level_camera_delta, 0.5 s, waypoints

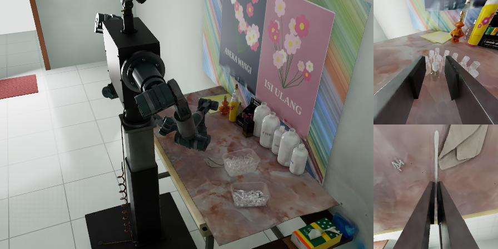R 71 1233 1578, 0 100 -1, 9 -1 -100, 2. L 6 1232 1837, 46 31 83, 88 -1 -48, 26. Base. Camera 1303, 0 56 83, 100 0 0

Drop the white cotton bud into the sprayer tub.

R501485501501500500498 L499482499500500499499 B500500500
